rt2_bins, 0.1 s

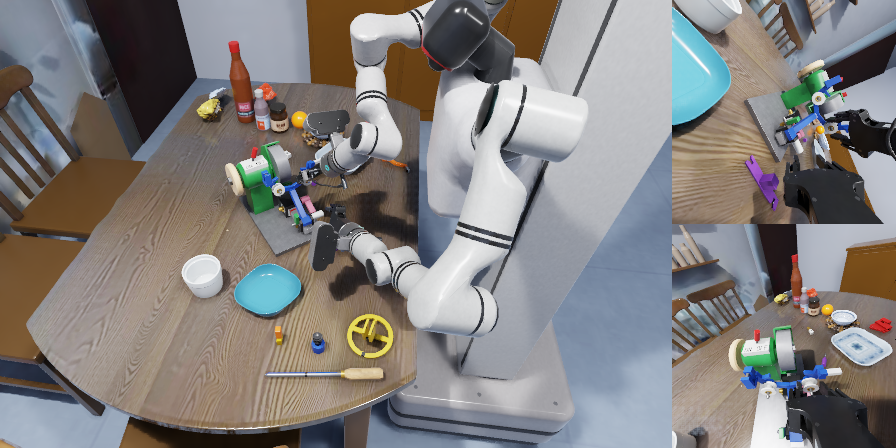R 354 -82 137, 51 -48 -71, -78 -60 -15, 38. L 291 -6 79, 47 -77 -43, -11 -53 84, 37. Camera 158 725 807, 11 -70 -71, -99 -15 -1

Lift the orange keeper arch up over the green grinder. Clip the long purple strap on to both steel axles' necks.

0 124 132 134 130 131 130 109 128 128 128 128 128 128 109
